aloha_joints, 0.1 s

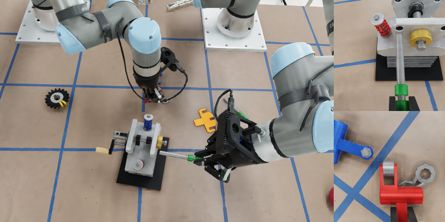R joints 121 -70 116 -135 -87 -98, 374 16 30, -5 6 -100, 78 62 0, 12. L joints -86 -118 -82 -80 58 107, 646 143 184, -11 -56 -82, -98 18 1, 16. Camera 866 18 799, -50 6 -87, 2 100 6
[-1.497, -2.051, -1.437, -1.391, 1.006, 1.866, 0.18, 2.106, -1.216, 2.017, -2.357, -1.518, -1.710, 0.14]

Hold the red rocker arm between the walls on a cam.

[-1.498, -2.049, -1.439, -1.388, 1.005, 1.864, 0.05, 2.106, -1.221, 2.016, -2.350, -1.518, -1.710, 0.00]
